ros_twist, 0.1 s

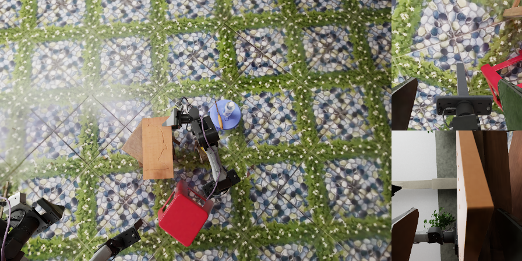R 440 -196 388, 47 88 -4, -3 -3 -100, 84. L 273 350 686, 46 -1 -89, 1 -100 2, 87. Camera 165 -240 1483, 15 -8 -99, -49 -87 0

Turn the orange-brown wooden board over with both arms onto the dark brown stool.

right_twist: {linear: {x: -0.005, y: -0.001, z: 0.000}, angular: {x: -0.01, y: -0.07, z: 0.00}}
right_gripper: {position: 0.085}
left_twist: {linear: {x: 0.000, y: 0.000, z: 0.000}, angular: {x: 0.00, y: 0.00, z: 0.00}}
left_gripper: {position: 0.087}
